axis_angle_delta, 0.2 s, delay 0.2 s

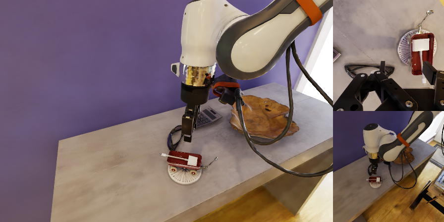R 472 497 109, 0 4 -100, -65 76 3, 66. Camera 146 759 453, 74 -41 -54, -50 -86 -3

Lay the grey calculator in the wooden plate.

position: 2.3 -5.5 -0.1; rotation: 0.55 0.30 -0.78 10.3; gripper: 6.2
